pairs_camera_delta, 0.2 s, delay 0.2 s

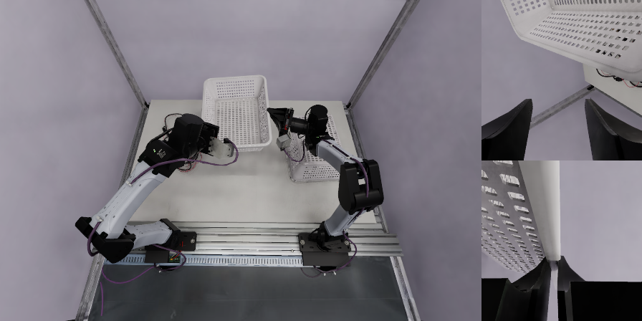R 115 -188 897, -96 -23 16, -5 -45 -89, 8. L -136 -108 778, 30 -39 87, -19 87 46, 49. Camera 972, 0 -50 -87

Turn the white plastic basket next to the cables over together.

R: position x=+30 y=-13 z=-1 rotation rx=-1.8 ry=-1.6 rz=+0.0 grip=-8 | L: position x=-16 y=-29 z=+23 rotation rx=+9.9 ry=+16.2 rz=+15.3 grip=+14
